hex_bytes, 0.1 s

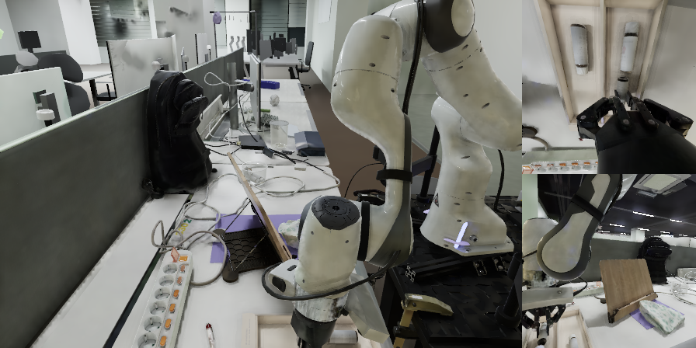R 80 579 416, -8 100 0, 1 0 -100, 22. Camera 604, 0 40 92, 100 0 0

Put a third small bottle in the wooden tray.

800800800800800800FFF
